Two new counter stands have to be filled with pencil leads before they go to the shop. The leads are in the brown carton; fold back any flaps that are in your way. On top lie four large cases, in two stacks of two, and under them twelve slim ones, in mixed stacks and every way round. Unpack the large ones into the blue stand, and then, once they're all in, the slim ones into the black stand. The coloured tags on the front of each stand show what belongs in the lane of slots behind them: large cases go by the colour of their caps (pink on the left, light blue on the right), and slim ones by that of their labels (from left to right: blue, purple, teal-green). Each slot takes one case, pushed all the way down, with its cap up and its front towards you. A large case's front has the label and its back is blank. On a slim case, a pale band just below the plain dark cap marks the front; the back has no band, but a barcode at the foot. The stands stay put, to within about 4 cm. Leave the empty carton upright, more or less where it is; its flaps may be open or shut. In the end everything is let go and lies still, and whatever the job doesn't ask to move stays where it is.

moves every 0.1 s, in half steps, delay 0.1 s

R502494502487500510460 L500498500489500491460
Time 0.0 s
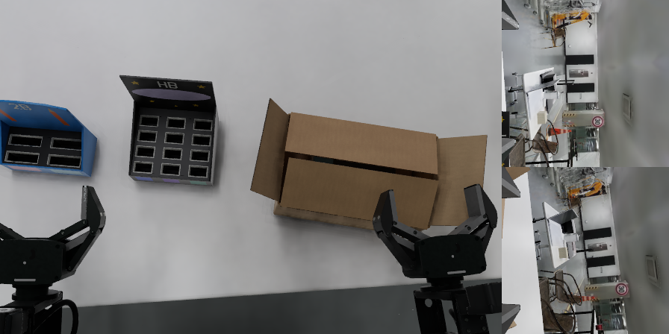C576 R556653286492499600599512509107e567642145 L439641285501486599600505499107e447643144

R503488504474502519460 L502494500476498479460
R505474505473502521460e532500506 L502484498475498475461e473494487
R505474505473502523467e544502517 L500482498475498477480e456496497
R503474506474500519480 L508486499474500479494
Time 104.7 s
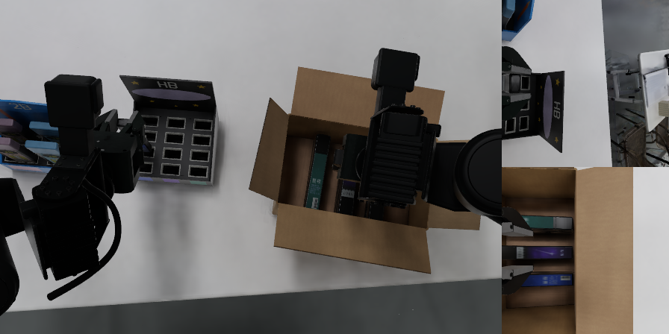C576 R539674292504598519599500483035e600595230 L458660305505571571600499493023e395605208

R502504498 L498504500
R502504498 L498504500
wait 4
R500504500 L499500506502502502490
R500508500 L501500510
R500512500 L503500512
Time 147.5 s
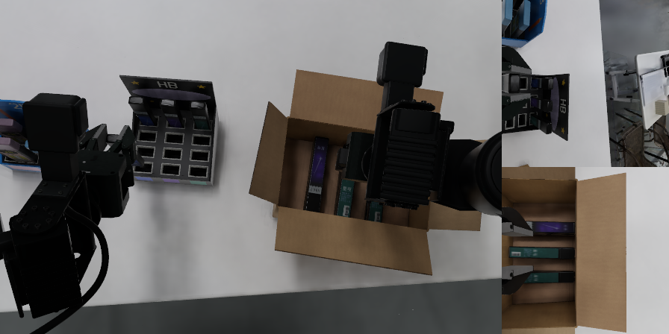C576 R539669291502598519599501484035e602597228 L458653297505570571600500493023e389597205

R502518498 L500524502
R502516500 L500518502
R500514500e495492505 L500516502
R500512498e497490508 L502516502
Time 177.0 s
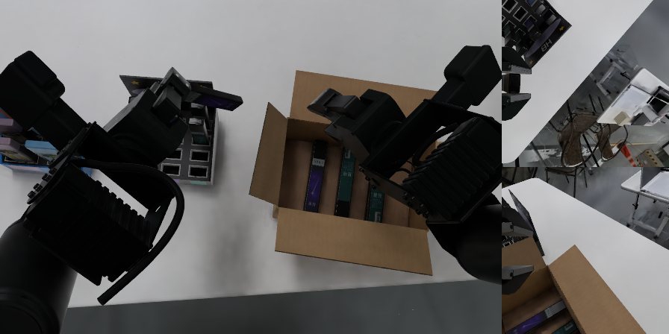C576 R526650303464580548563559449035e609604218 L477634306516563576576443531023e401611210

R545520481489480473500 L487502476500522532490
R542518483491480473500 L485502476500522532490
R545518481491480473500 L485502476500522532490
R543518481491478473500 L484502478498522532490
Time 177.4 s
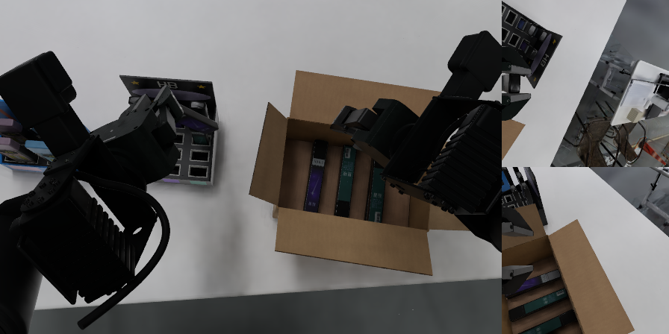C576 R534654298474589537581541457035e612599219 L474635301513566574591463517023e396604210

R545518481489478473500 L484502478498522532490
R545516481489480473500 L484500478500522532490
R543516481491480475500 L485502476500522532490
R541518481491478475500 L486512480500520530490
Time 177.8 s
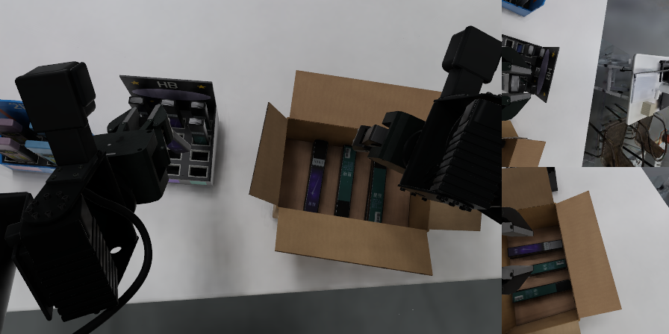C576 R542658293487596527593521469035e612596221 L471636296509570571599486501023e394599211

R545518481491478473500 L488520484501518528490
R534522486493484477500 L493544493500510516490
R525528489494488483500 L493562505499504506490
R520528488495490487500 L498570502
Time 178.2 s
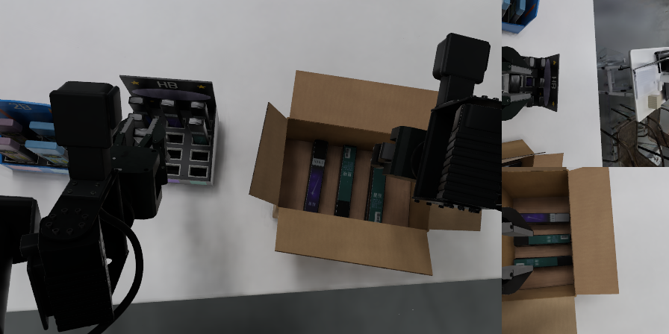C576 R549663290499598520598504481035e611594223 L469643295506570571600498493023e394599211

R513530493497494492500 L500558502
R504532497 L502548502
R502532496 L500540502
R504528497 L500532502
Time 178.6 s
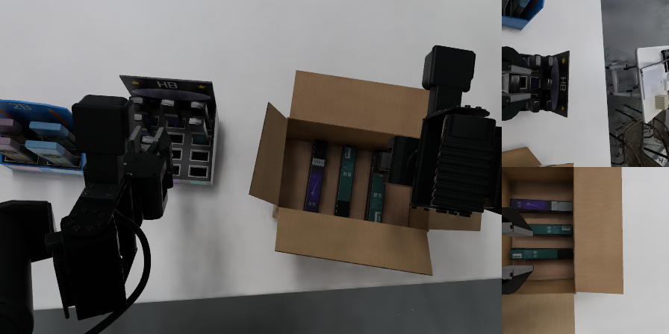C576 R551668289502598520599501484035e610595223 L469652296506570571600499493023e395602210

R502522496 L502526500
R502518496 L502522500
R502518496 L502520500
R502516496498498498500 L500520500
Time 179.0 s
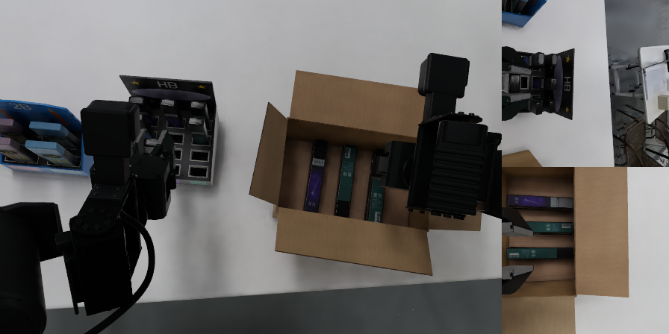C576 R551672289502598520599501484035e609596223 L469656297506570571600499493023e396604210

R500516496e495496505 L500518500
R500514498 L500518500
R504508500 L502512500
R502504500 L502508498
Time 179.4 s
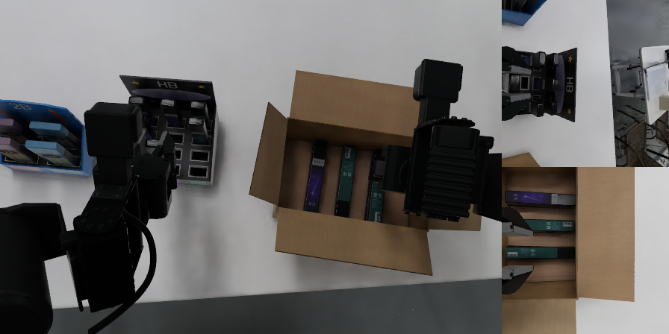C576 R551674289503598519599500485035e608596224 L469659297506571571600499493023e396604210

L502504498
L500504498
L500504498
hold
hold
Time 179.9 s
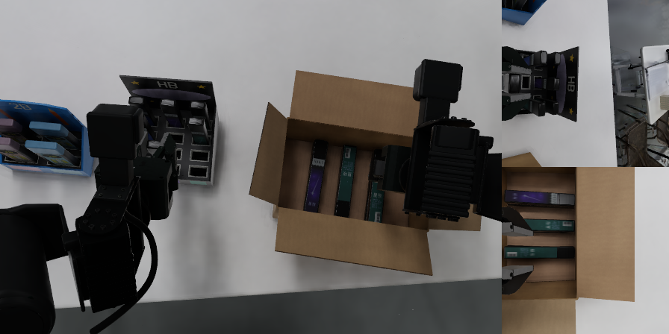C576 R551674289503598519599500484035e608596224 L469660297506571570600499493023e397605210

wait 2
R502506500 L501500506
R500512498 L501500512500500502490
R500514498 L503500512
R500514498 L502500514
R500514498 L502500514
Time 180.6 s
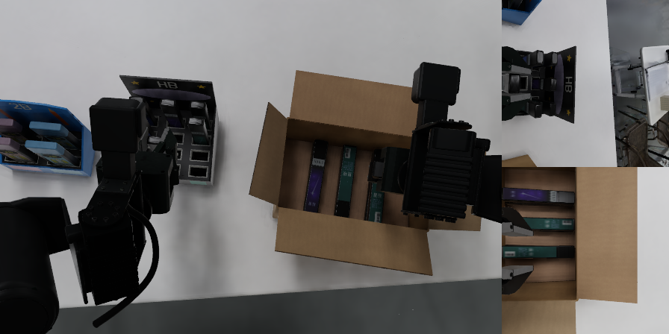C576 R551677289503598519599500484035e608597224 L469660299505571570600500493023e398605212

R500514498 L502498514
R500514498 L503498512
R500514498 L502500514
R498514498 L502500514
